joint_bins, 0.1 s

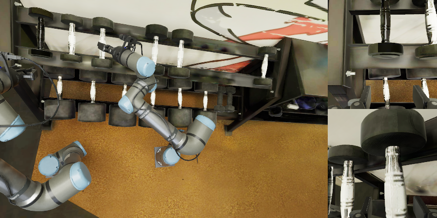R joints -38 -94 -71 -46 84 51, 557 46 701, 64 58 -50, 20 -75 -63, 57. L joints -59 -67 -62 -106 70 28, 381 345 764, 65 -5 -76, -7 -100 0, 59. Camera -2 -9 1530, 26 -25 -93, -8 -97 24

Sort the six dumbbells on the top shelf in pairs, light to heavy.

128 128 128 128 128 128 170 128 128 128 128 128 128 168
